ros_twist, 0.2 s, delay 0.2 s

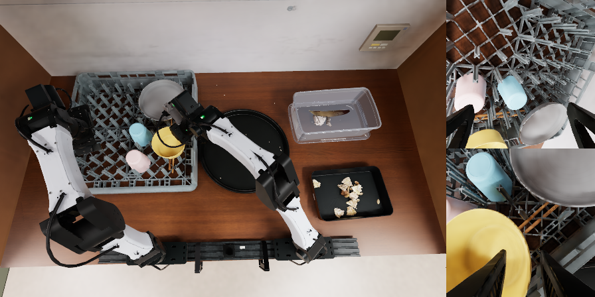R 405 175 146, 24 51 -82, 75 -64 -18, 37. L 367 429 233, 36 9 -93, 90 25 37, 92. Camera 34 29 919, 36 -1 -93, -3 -100 0

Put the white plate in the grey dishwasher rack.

right_twist: {linear: {x: -0.041, y: -0.052, z: 0.125}, angular: {x: -0.01, y: 0.01, z: 0.00}}
right_gripper: {position: 0.038}
left_twist: {linear: {x: 0.000, y: -0.002, z: 0.004}, angular: {x: 0.00, y: -0.01, z: -0.01}}
left_gripper: {position: 0.092}
